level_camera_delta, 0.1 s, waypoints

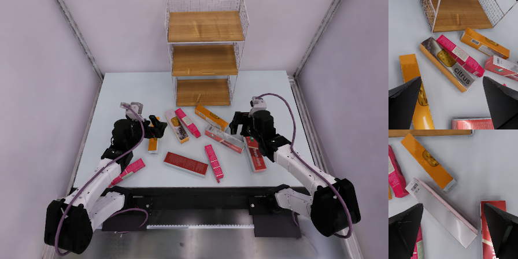R 192 800 492, -25 50 83, 96 22 16, 88. L -177 766 482, 42 27 87, 89 -33 -32, 88. Camera 947, -1 86 50, 100 2 0

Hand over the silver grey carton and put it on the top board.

R493506495491475492493
